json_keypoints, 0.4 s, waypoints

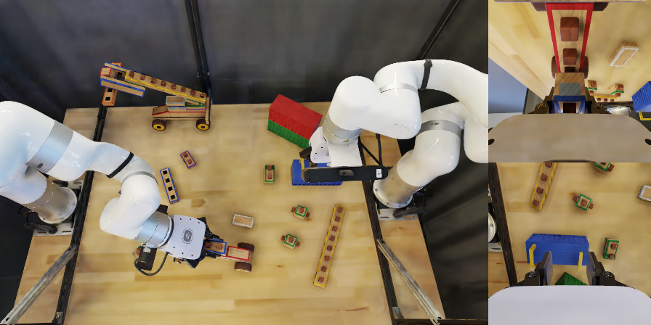R 2 -271 236, 1 0 -100, 0 100 0, 42. L -179 24 125, -13 -69 -71, 98 -18 0, 31. Camera -350 -63 988, 44 0 -90, -4 -100 -2
{"right": {"points": [1.0, -270.9, 356.4, 1.9, -302.1, 236.4, 1.8, -239.6, 236.4]}, "left": {"points": [-163.1, 107.1, 209.7, -153.6, 19.4, 124.4, -204.0, 28.7, 124.6]}}

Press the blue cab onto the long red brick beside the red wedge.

{"right": {"points": [1.1, -271.0, 356.4, 2.0, -302.5, 236.3, 1.9, -239.4, 236.4]}, "left": {"points": [-163.1, 107.5, 205.2, -159.5, 20.8, 120.1, -198.0, 27.9, 120.3]}}
